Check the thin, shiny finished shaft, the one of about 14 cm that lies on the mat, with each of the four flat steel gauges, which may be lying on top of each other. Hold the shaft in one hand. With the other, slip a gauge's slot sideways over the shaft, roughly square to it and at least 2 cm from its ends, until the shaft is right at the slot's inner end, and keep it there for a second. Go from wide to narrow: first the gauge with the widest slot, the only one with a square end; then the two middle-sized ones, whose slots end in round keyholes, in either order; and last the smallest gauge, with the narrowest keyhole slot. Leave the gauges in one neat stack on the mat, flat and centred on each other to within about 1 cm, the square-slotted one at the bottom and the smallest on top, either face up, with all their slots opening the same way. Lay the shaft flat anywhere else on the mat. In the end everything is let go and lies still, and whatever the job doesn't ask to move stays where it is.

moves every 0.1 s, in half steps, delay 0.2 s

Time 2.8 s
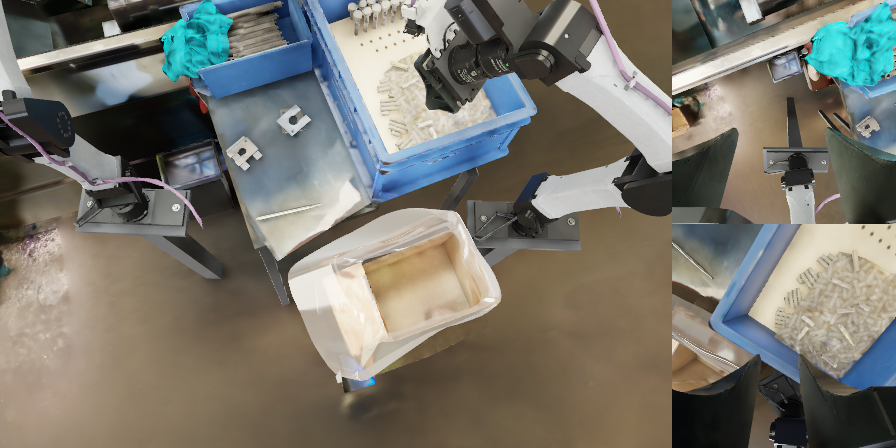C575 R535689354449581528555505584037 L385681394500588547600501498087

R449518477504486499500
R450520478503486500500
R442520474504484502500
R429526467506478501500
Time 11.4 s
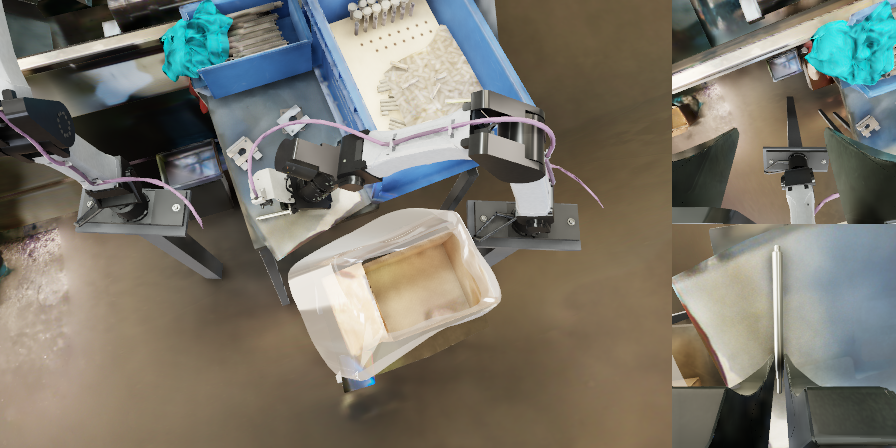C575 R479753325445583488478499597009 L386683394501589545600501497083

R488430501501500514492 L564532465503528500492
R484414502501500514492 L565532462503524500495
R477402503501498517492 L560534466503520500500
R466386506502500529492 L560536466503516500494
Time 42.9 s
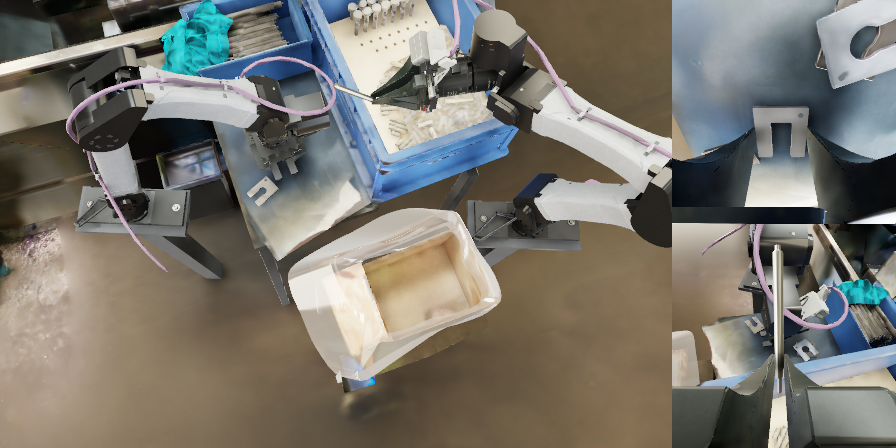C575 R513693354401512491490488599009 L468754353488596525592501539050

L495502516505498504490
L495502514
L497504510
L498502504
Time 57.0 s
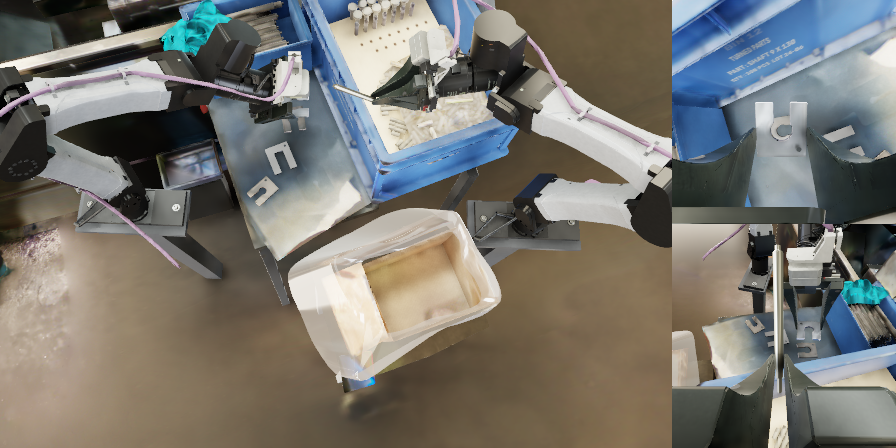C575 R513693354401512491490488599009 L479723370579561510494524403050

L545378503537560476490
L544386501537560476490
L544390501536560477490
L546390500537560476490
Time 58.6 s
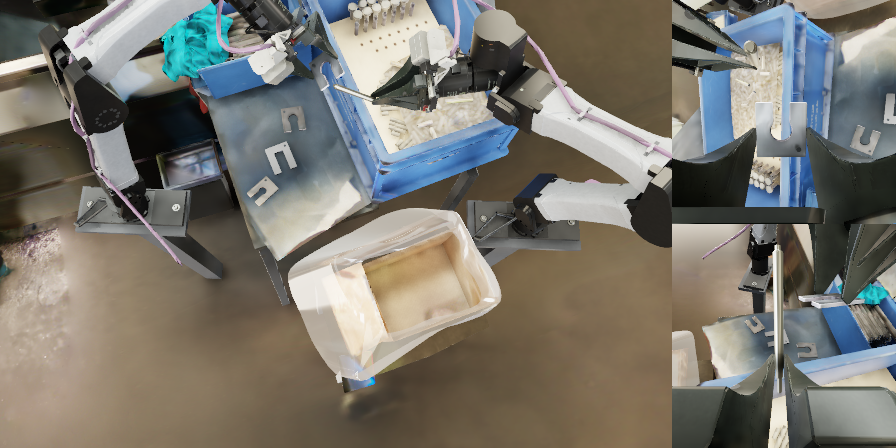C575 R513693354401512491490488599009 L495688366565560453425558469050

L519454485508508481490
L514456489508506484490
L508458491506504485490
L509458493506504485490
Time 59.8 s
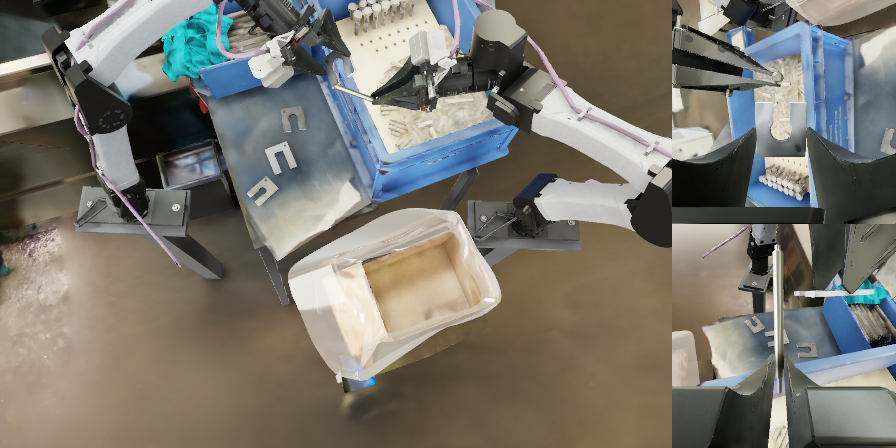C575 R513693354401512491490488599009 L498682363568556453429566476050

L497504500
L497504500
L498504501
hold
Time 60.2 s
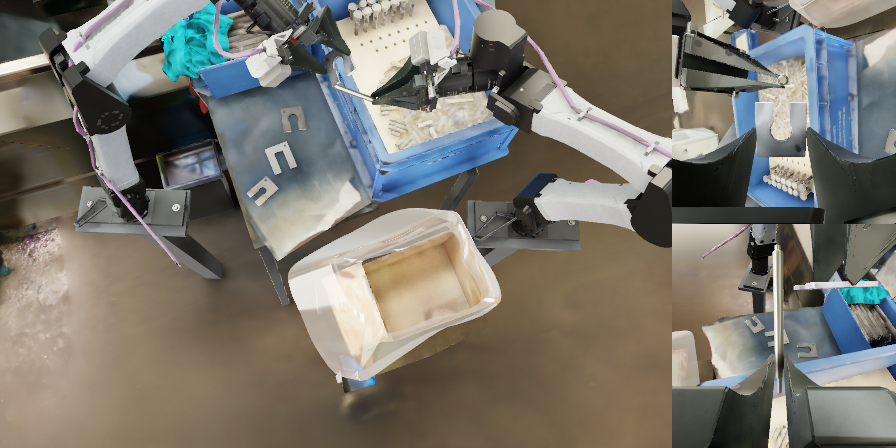C575 R513693354401512491490488599009 L498681363568556452429567477050

hold
L500502497
L502502493
L505502486501502502490
L506502482501504502490
L508502478501506502490
L507502477501506502490
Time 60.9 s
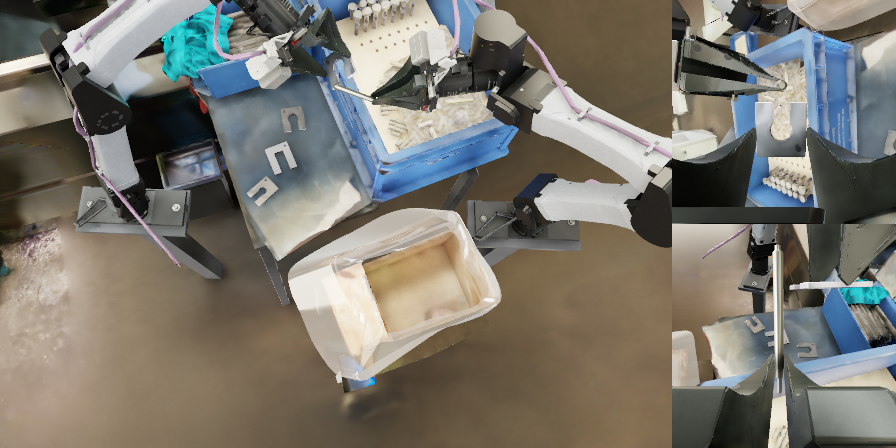C575 R513693354401512491490488599009 L499681361567556451429566478050

L511502471501508502490
L511504469501508502490
L508502478
L506504482501504502490
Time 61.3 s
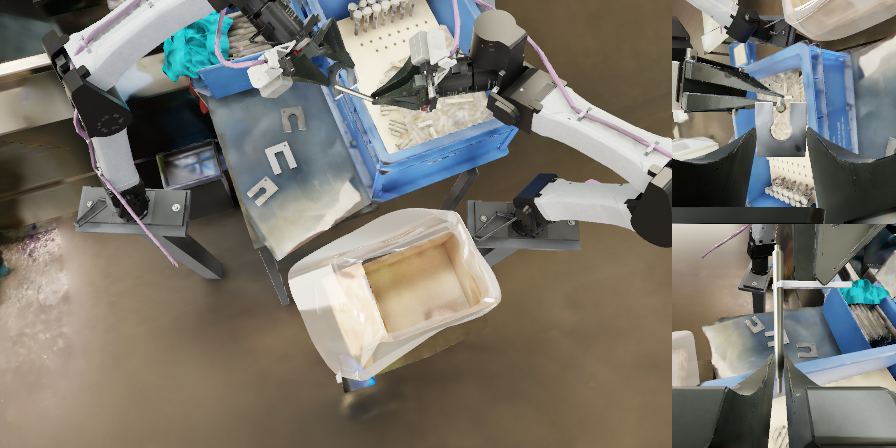C575 R513693354401512491490488599009 L500681355564556448427566481050

L506504485501504502490
L506504482
L506504485500504500490
L506504488
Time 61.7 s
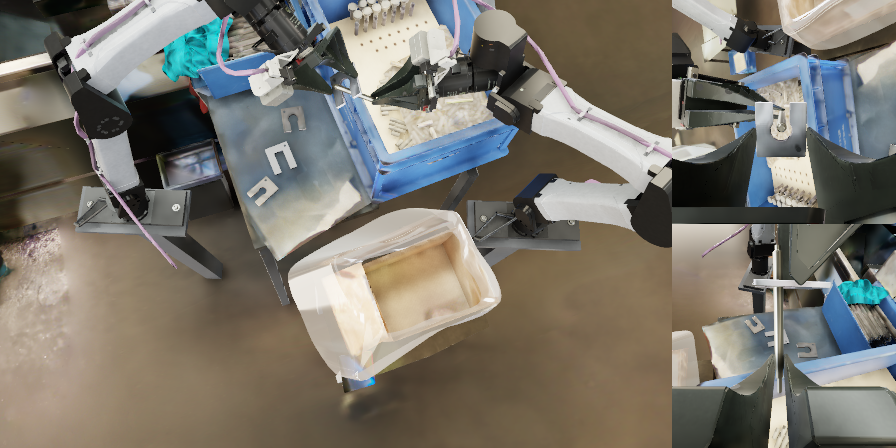C575 R513693354401512491490488599009 L501681352563556446427566484050

L506504488501502502490
L505504486501504502490
L505506486
L504504492
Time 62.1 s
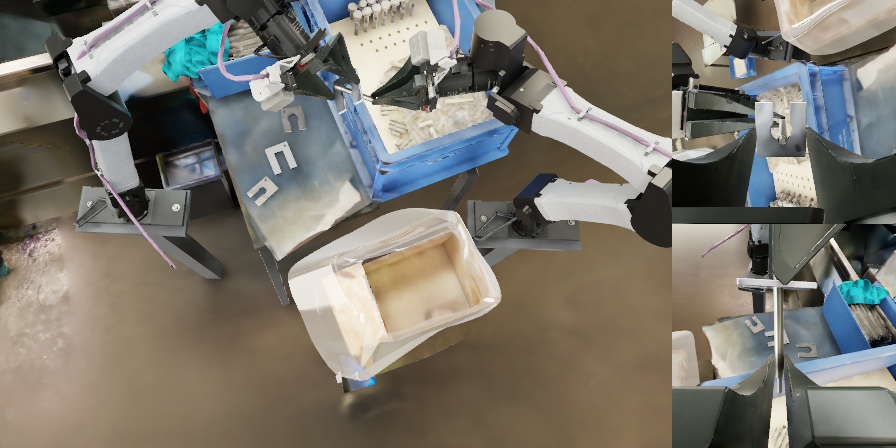C575 R513693354401512491490488599009 L502681350562556444427566485050

L504504492
L504504492
L502504493
L502504493
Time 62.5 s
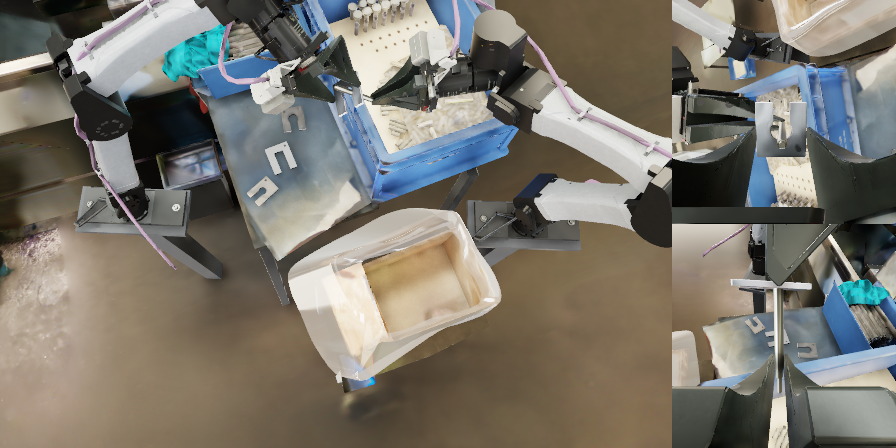C575 R513693354401512491489488599009 L502681349561556445426566486050

L502504493
L502504493
L502504493
L501504494
L499504496
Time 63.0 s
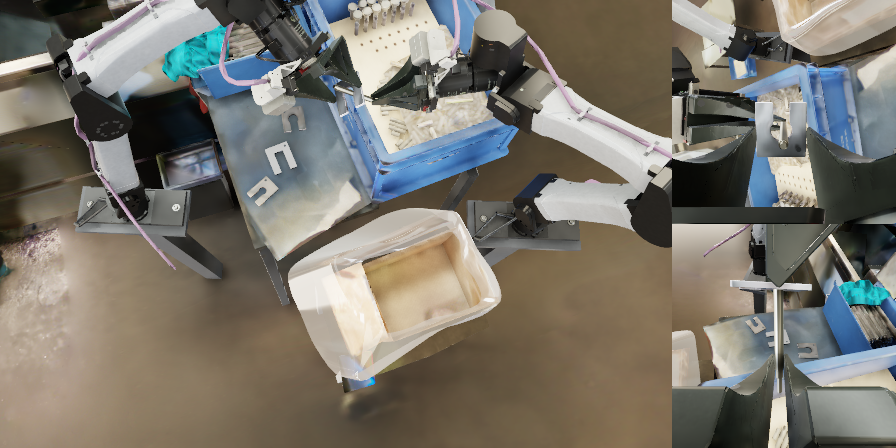C575 R513693354401512490489488599009 L502681349561557445427567487050

L499504496
L499504496
L499504496
L499504496
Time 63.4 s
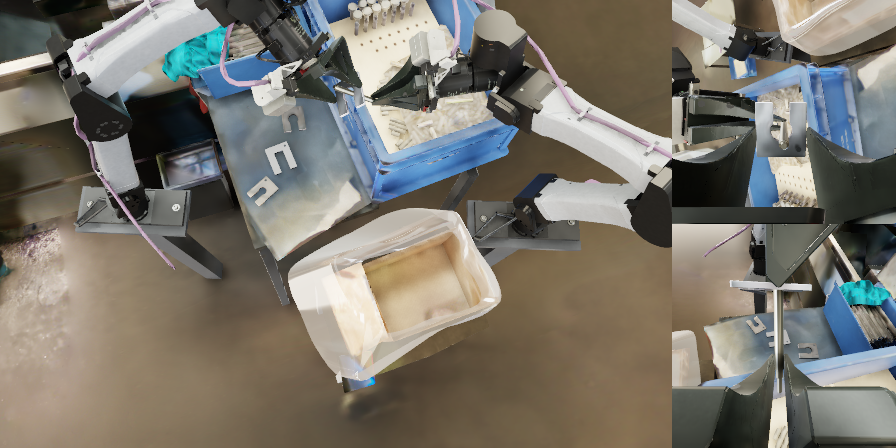C575 R513693354401512490489488599008 L502681349562557445427567487050

L499504496
L500502497
hold
hold
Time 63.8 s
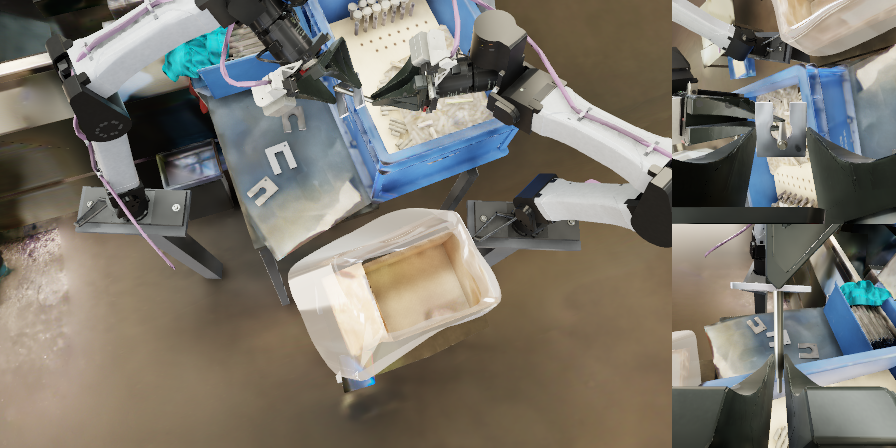C575 R513693354401512490488488599008 L502682349561557445426566486050

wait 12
L499500506
L499500511499498498490
L497498522500496497490
L495500532499492498490
L492500545500490500490
L489502554500486500490
R501500494 L488502565503484500490
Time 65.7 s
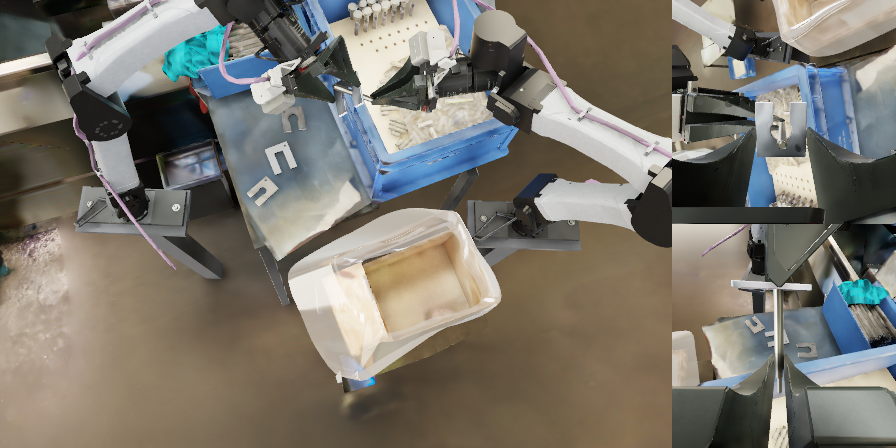C575 R512693355401512492490488599008 L501681350562556444426566484050

R501498492498494501492 L486504577504480499490
R500498487498492501492 L482504588507478499490
R500500487498492501492 L479506590508476501490
R500498487498494501492 L475516585506478511490
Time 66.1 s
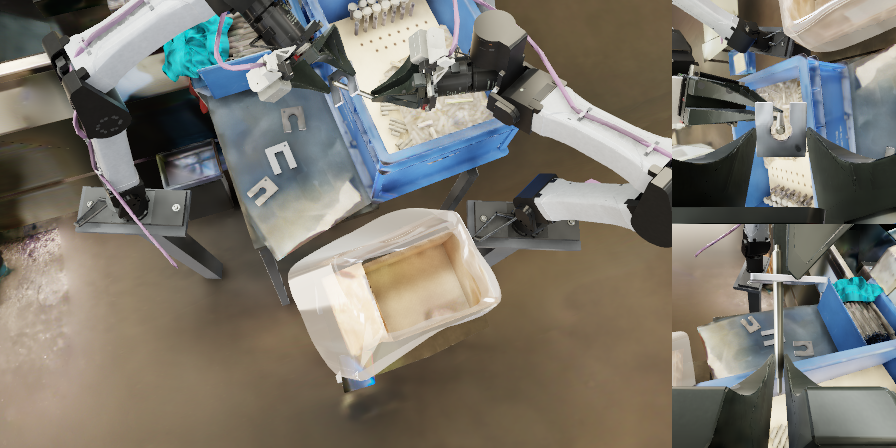C575 R513693356401512494493488599009 L499681356565554446428566478050

R500500490498494501492 L470526579500482520490
R500500490 L469552565498484527490
R499500493 L467574556499486528490
R499500496 L462590539501490530490
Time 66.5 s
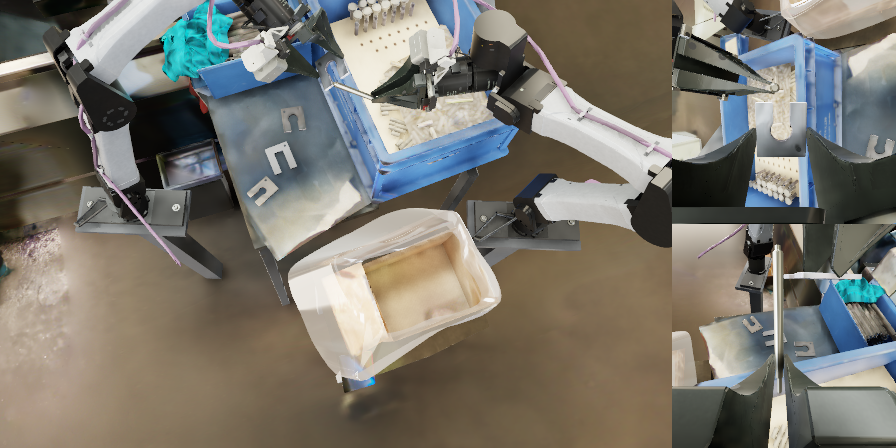C575 R513693355401512492491488599009 L495683363564556448424558469050

L453606531500490533490
L455600530503490530490
L452590527506492528490
L450580521508492524490
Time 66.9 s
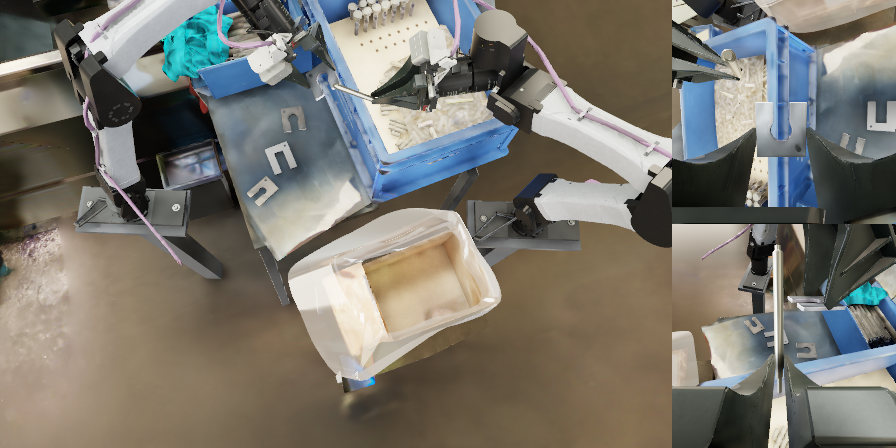C575 R513693355401511491490488599009 L491697362556561444417543464050

L447582516508494524490
L455562520512494519490
L455562517510494520490
L454570513510494520490
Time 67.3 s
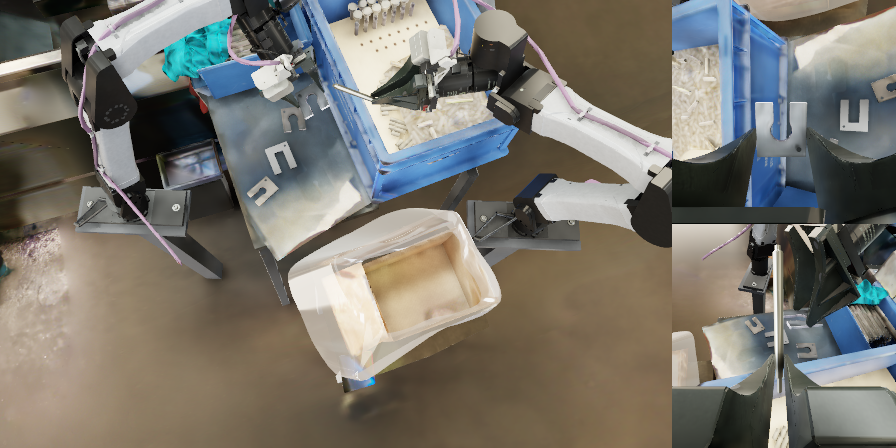C575 R513693354401511491490488599009 L486709360549565442413532462050

L449582507508494524490
L456566509509494521490
L456566509507494522490
L457570503507496522490
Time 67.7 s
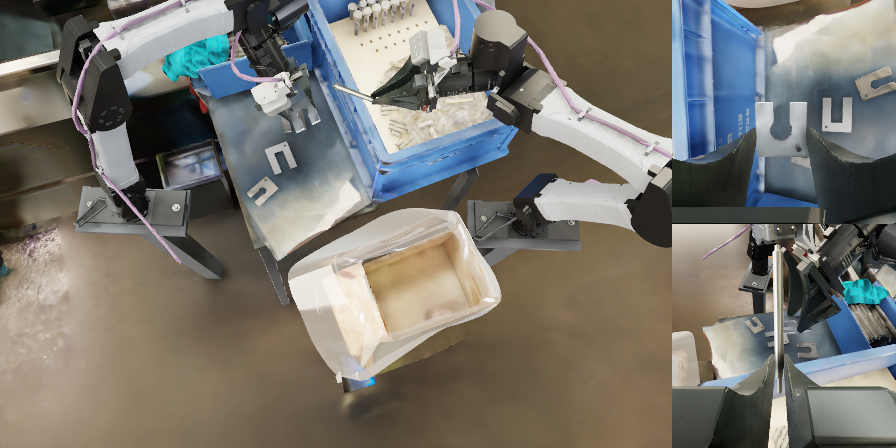C575 R513693354401511491490488599009 L481720359544568441411524461050

L452584497506496528490
L458568502507498525490
L460570504507496525490
L460580504505496526490
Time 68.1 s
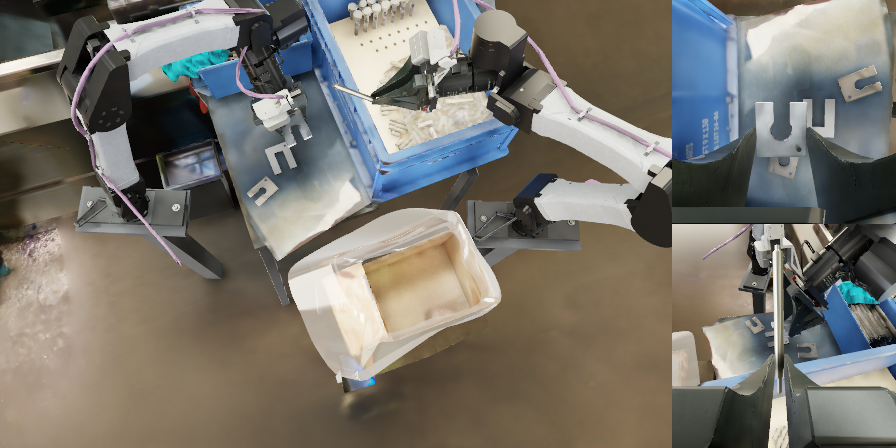C575 R513693354401511491490488599009 L477729355538570440409515461050

L456584502505498529490
L460582504504498525490
L463576508506498518490
L465570510507496515490
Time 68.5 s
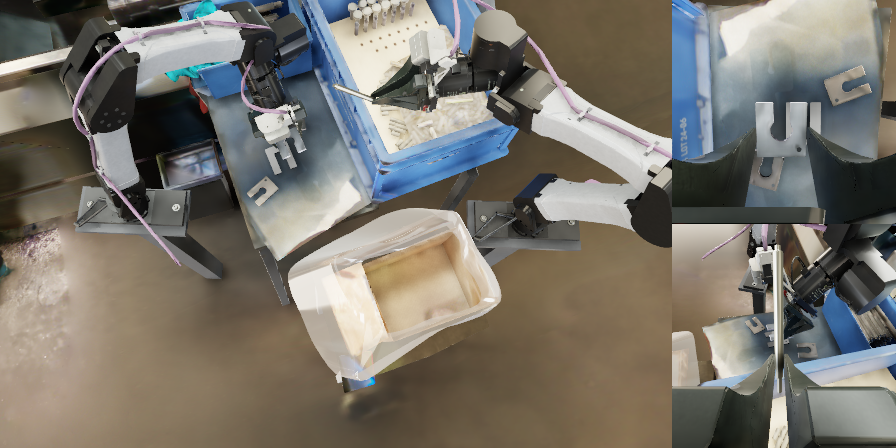C575 R513693354401511491490488599009 L474737353533572439408508461050

L469554512508498514490
L470548513508498514490
L471548512507498512490
L470550513507498512490
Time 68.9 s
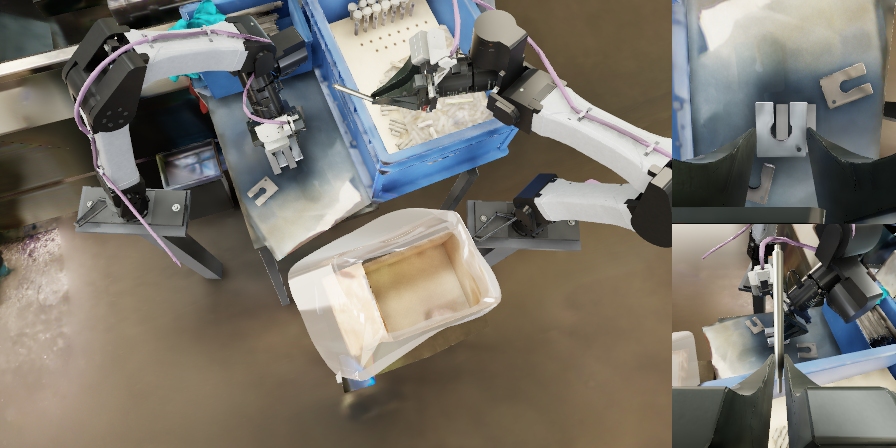C575 R513693354401511491490488599009 L473743352532572439408507460050

L471542515507498512490
L473540514507498515490
L474542515505498516490
L473544514505498516490
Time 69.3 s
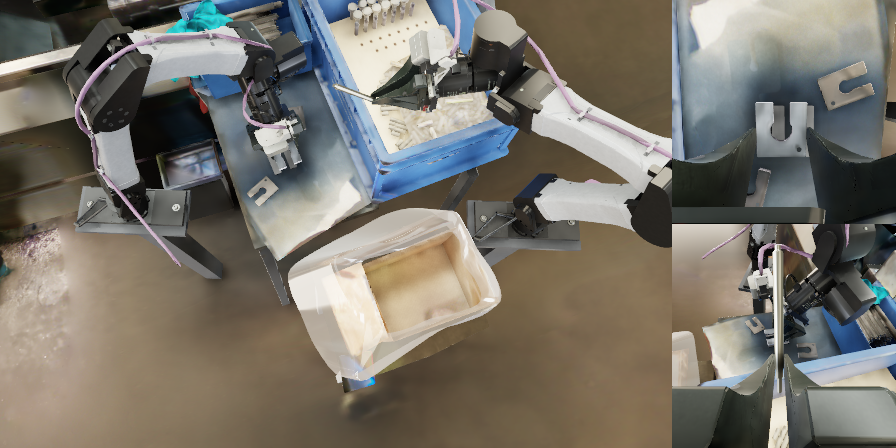C575 R513693354401511491490488599009 L472745351532572439408507460050

L471544515505498516490
L471542515505498516490
L474538515507498515490
L475534517505498514490
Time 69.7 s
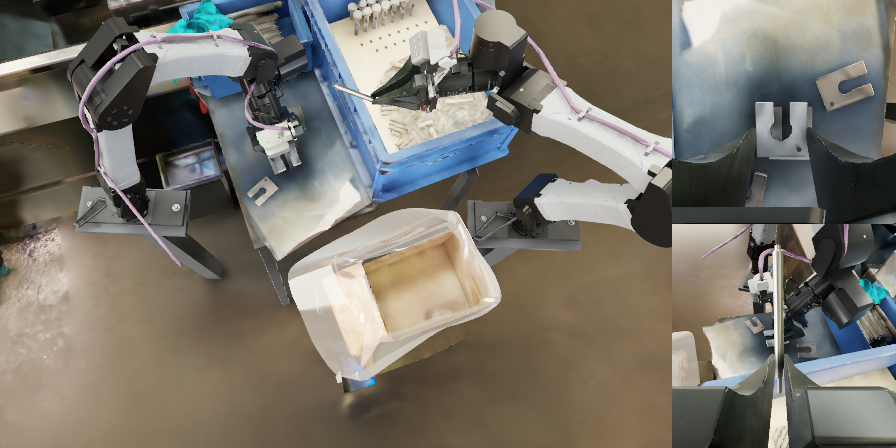C575 R513693354401511491490488599009 L471747351530572437408504460050

L475530517507498512490
L475530517507498512490
L475528517507498512490
L475528517507498512490
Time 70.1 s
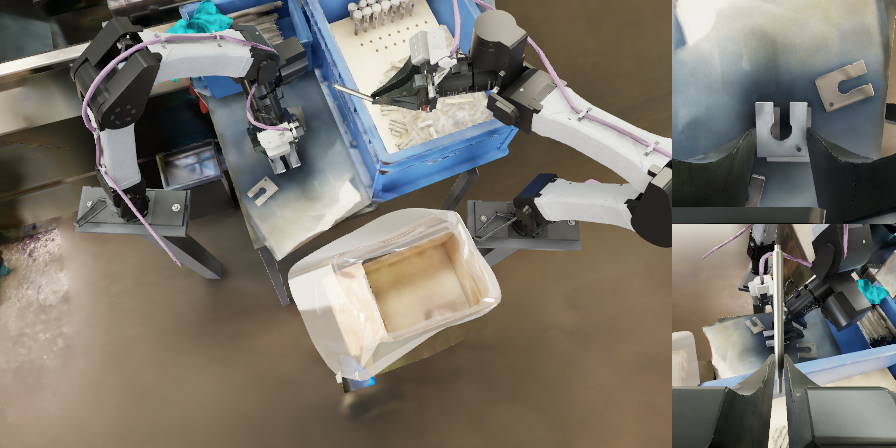C575 R513693354401511491490488599009 L471748350529572437408503460050

L478524514507498509490
L484516512505500506490
L490508510
L496504508
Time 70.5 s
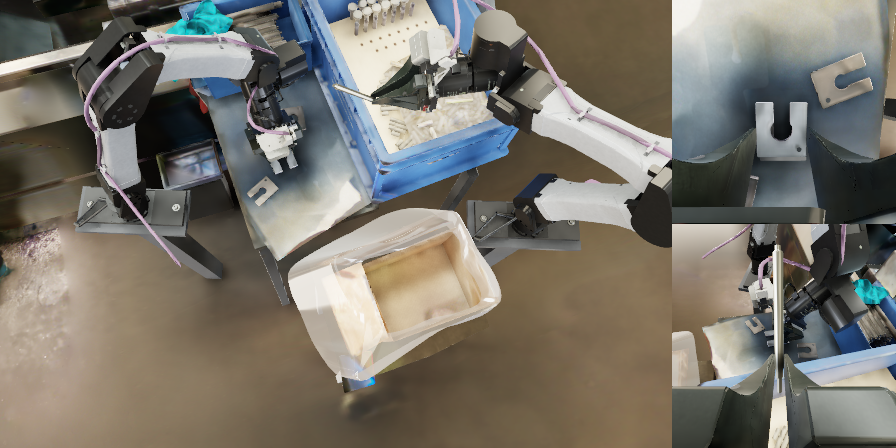C575 R513693354401511491490488599009 L469751351526575439408500461050

L501500504
hold
hold
L501498502502500499514
L501498502502500499512
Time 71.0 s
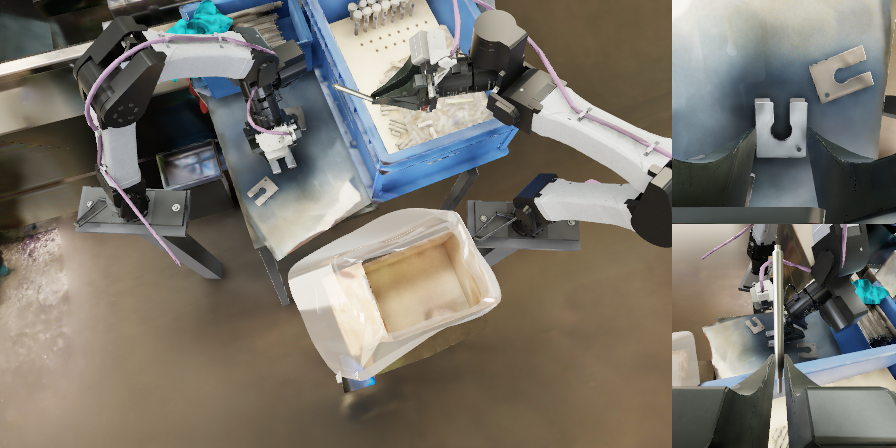C575 R513693354401511491490488599009 L468752352526575439408499460050

L501496502502500499511
L500496500
L504488502502500496500
L507478502505500494500
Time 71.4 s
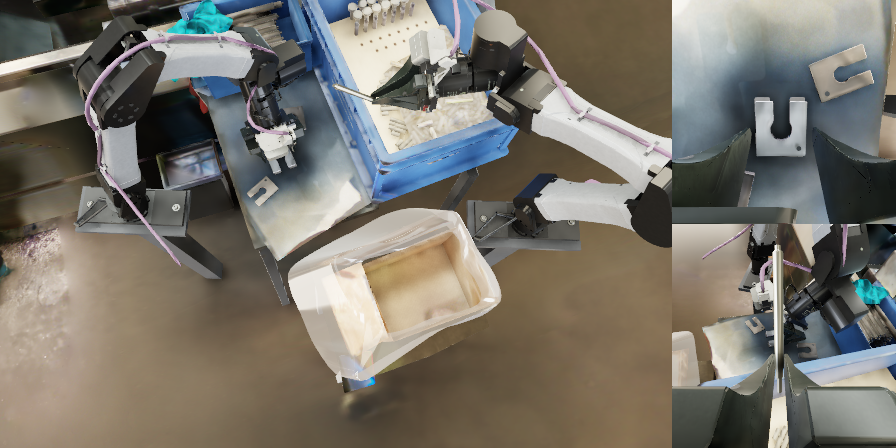C575 R513693354401511491490488599009 L468752352526575440408499460061

L511462507509500488500
L515444509514500482500
L516446511515490486500
L512458509515482493500
L503478508511468504500
L495488504510456513500
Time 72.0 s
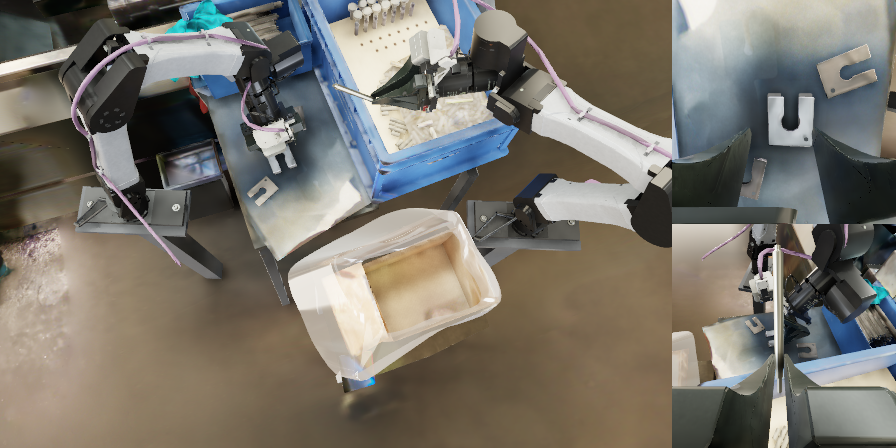C575 R513693354401511491490488599009 L471745355534577446410510458061

L492490506508448514506
L490490503507444515506
L488492504505442514506
L487496503505442514500
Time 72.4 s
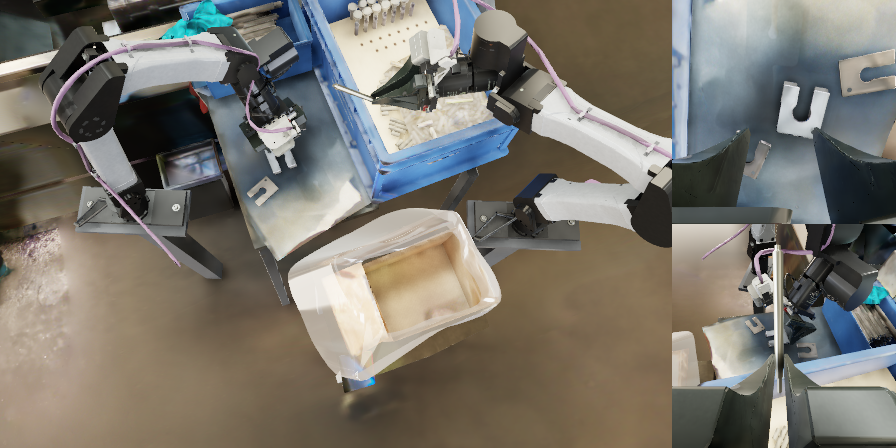C575 R513693354401511491490488599009 L471745358542582460421511440066

L485496504503440513500
L486496505501440512500
L486494508501440507500
L488494507502440506500
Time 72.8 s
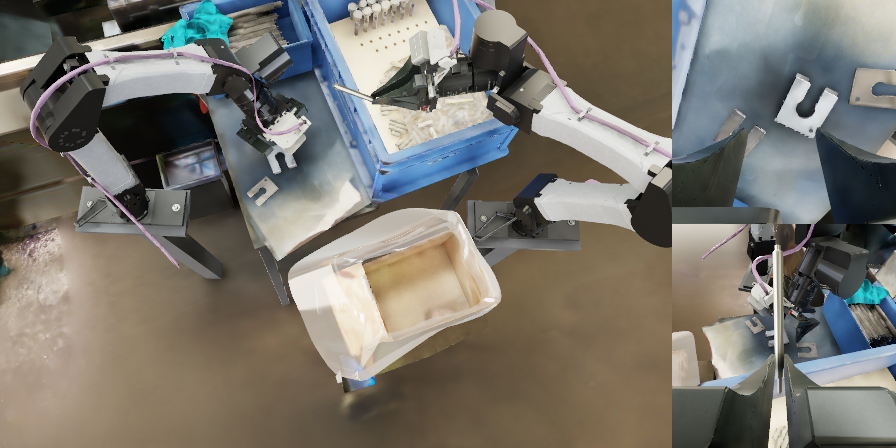C575 R513693354401511491490488599009 L470745360547585476440510420068

L489494509501440504500
L492494509500438503500
L493494511498438501500
L493494511498438501500
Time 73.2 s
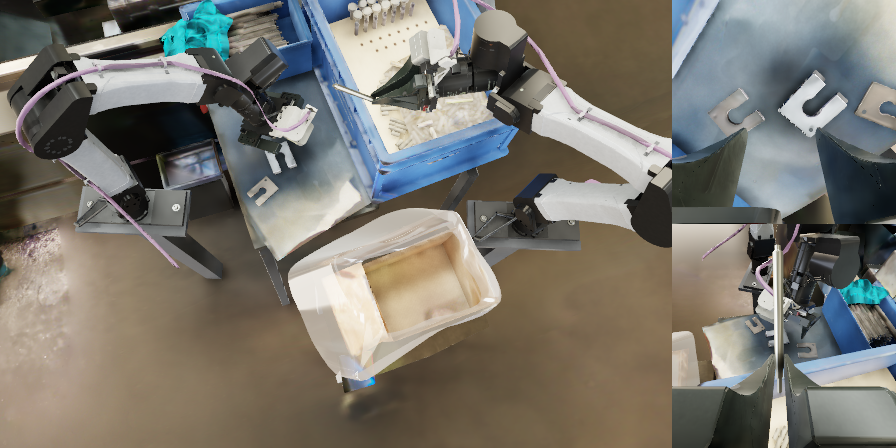C575 R513693354401511491490488599009 L469746362550586491465511407068

L494494512497438500500
L496494511499438498500
L497492512498438497500
L500492513496440495500
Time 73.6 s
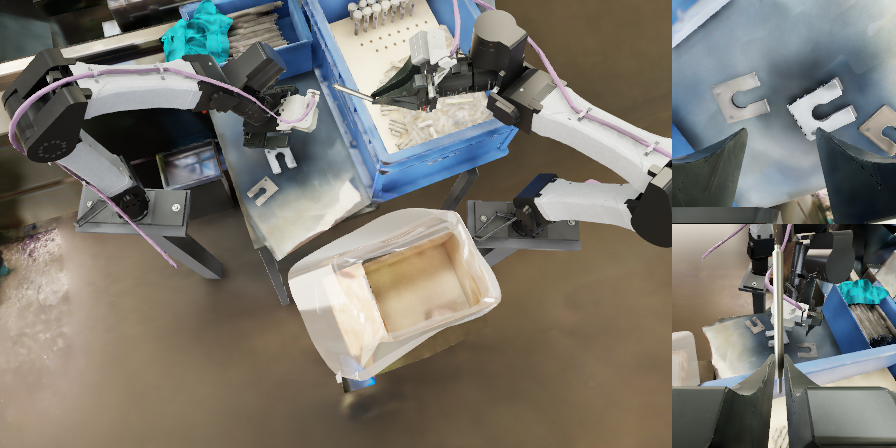C575 R513693354401511491490488599009 L468746364550586505493510401068

L501490514498438494500
L503492513498440494500
L501492512499438493500
L503492513499438493500
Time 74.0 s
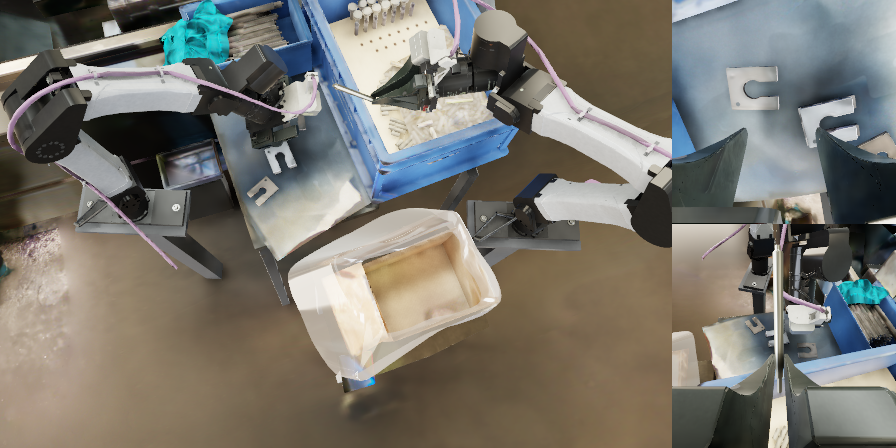C575 R513693354401511491490488599009 L469746366548586517521508403068

L501494514498438491500
L504494518498438491500
L505496516498438491500
L508498517498438491500
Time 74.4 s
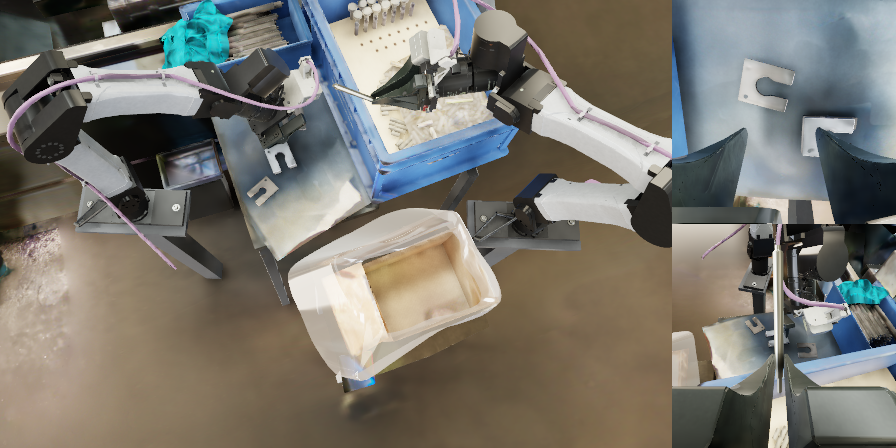C575 R513693354401511491490488599009 L469746369544585529548505412068

L512496519500438490500
L516490521501438489500
L520484522506438488500
L522478526507438487500
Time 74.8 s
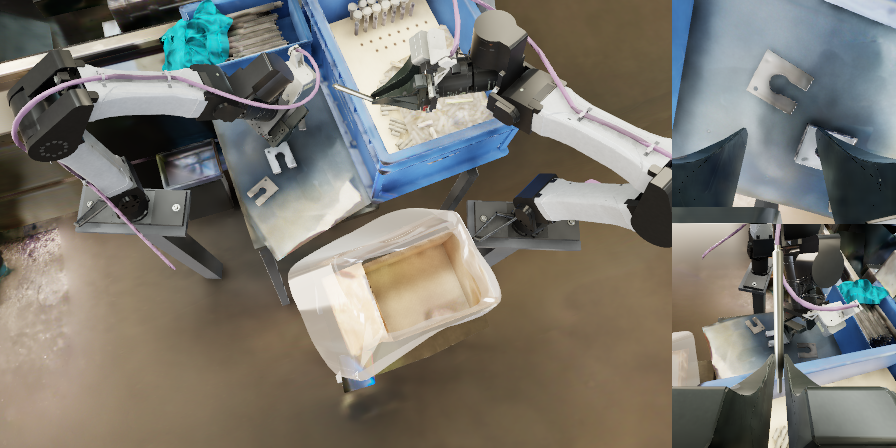C575 R513693354401511491490488599009 L468748370535585538571502429068

L524478527507436487500
L522478528507436487500
L524478527509436485500
L524478527512438486500
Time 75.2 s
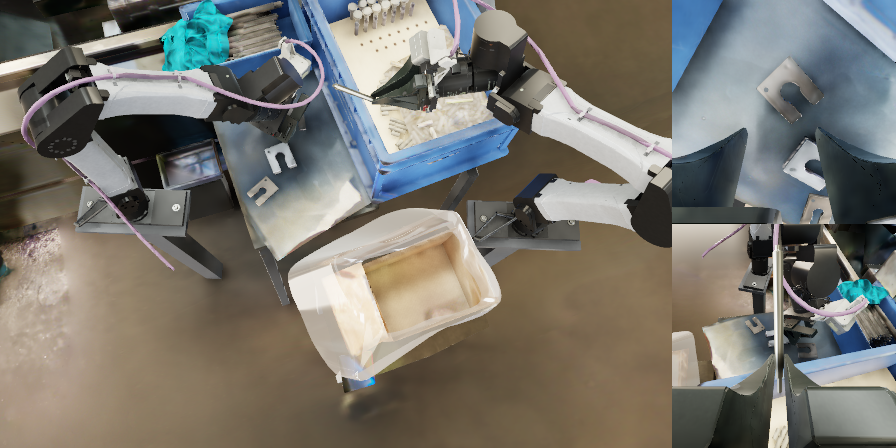C575 R513693354401511491490488599009 L469748372525585547588501452068

L525478526513438485500
L524478527516438485500
L524478527519438485500
L525478529521438484500
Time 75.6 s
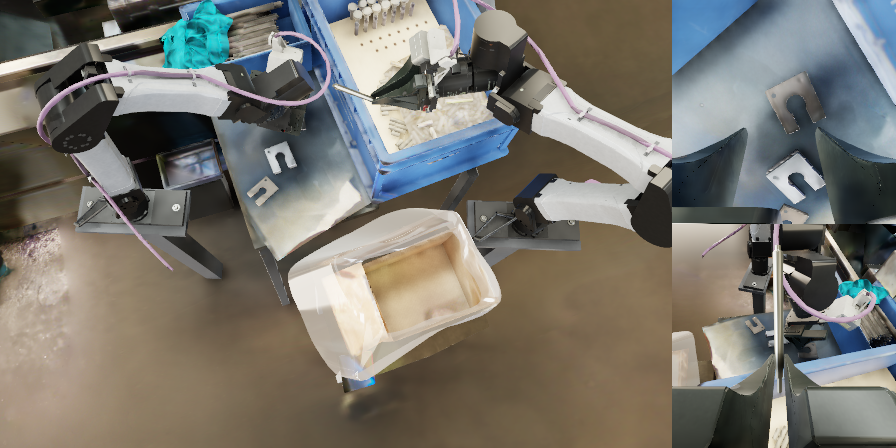C575 R513693354401511491490488599009 L470748374512584553598500479068

L525476529521444484500
L526476530522450486500
L524476524519466488500
L522478518517480489500
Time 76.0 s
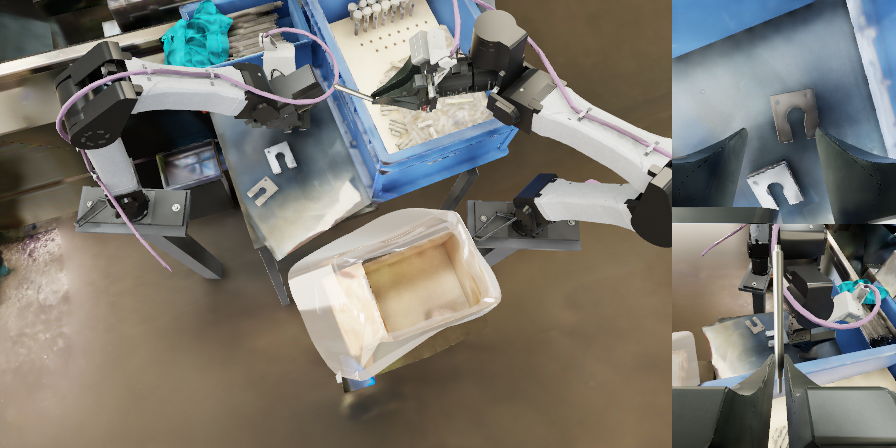C575 R513693354401511491490488599009 L471748376498581559600498506068

L517478512512488493500
L516480511511494494500
L517480509509496495500
L516482508509498495500
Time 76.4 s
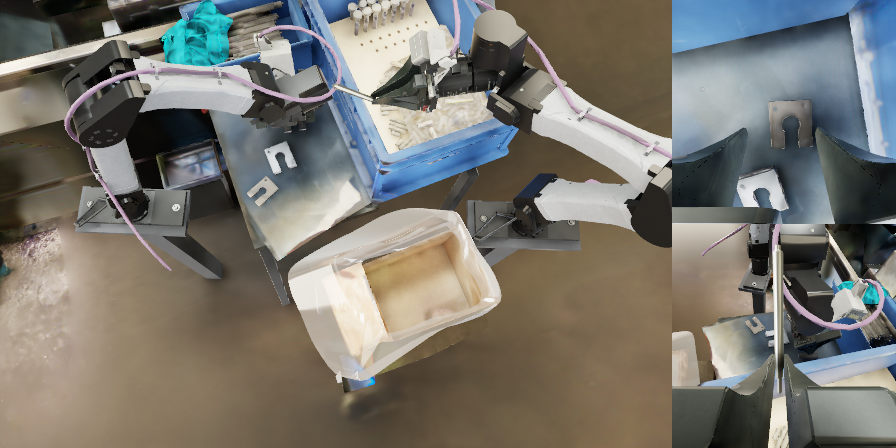C575 R513693354401511491490488599009 L471748377495579561599496513068

L513486507508498497500
L506492505
L504496505
hold
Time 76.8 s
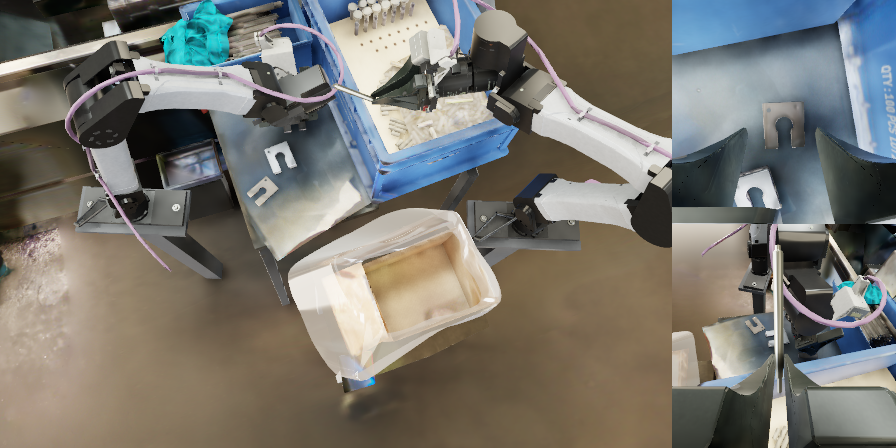C575 R513693354401511491490488599009 L473746378496577563599493514068

hold
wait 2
L506512501500502503500
L510522500499504506500
L510522500499504506500
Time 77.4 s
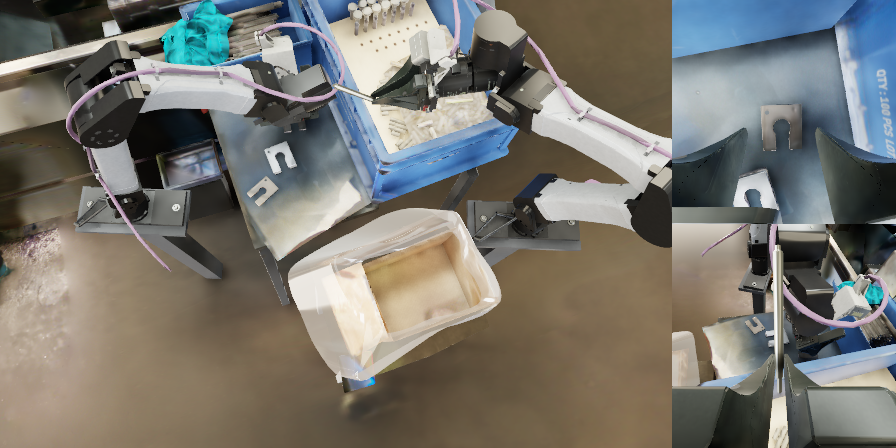C575 R513693354401511491490488599009 L474746379496577564599493515068

L506518501498504504500
L503514500498502504500
L501514502
L498514501498502504500
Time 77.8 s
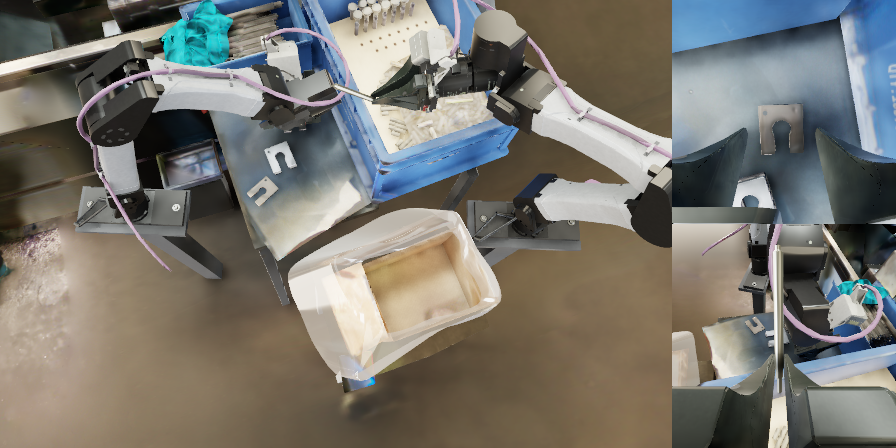C575 R513693354401511491490488599009 L474750378494577563599497514068

L497514500498502504500
L497516500496502505500
L497516500496502505500
L497514500
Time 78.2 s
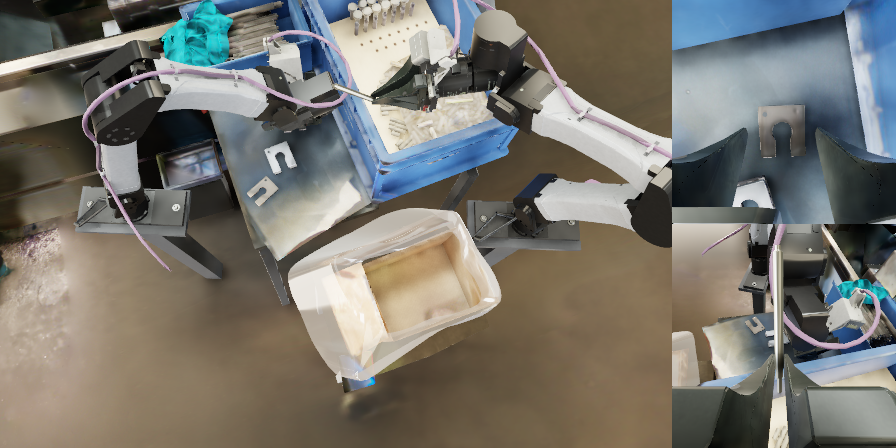C575 R513693354401511491490488599009 L474752378492578562599499514068

L498508501
L498504501
hold
hold
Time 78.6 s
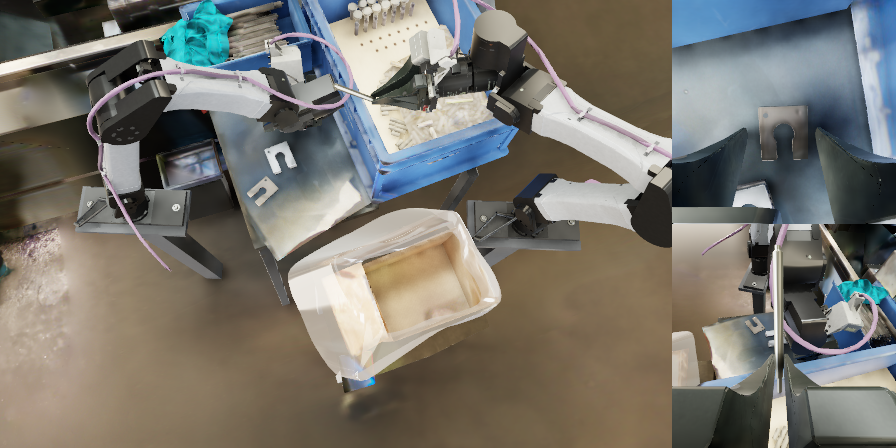C575 R513693354401511491490488599009 L474753378491578562599500514068

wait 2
L499504498
L499504498
L498504497
L498504497
L498504497
